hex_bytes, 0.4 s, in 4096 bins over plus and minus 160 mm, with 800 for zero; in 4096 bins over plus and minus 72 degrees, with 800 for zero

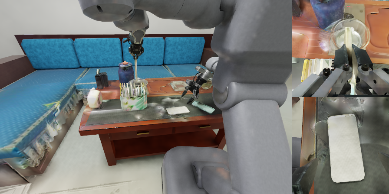R 280 457 694, -52 85 -10, -18 0 98, 88. L -72 196 815, -13 70 70, 98 0 18, 8. Camera 550, 0 53 85, 100 0 0

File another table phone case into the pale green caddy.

8377EEA408007FF8000056FA8019007FE800801FFF
